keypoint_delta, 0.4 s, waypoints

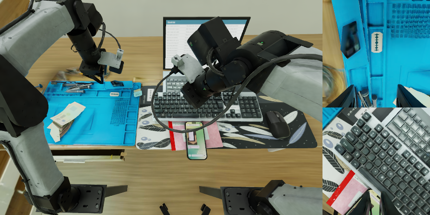R 78 385 238, -28 92 29, 73 0 69, 12. L -233 441 359, -1 100 -3, -3 -3 -100, 44. Camera 564, -1 89 45, 100 1 0

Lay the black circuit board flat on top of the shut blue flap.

R499501500504499504497499498 L498500494499500506500499497
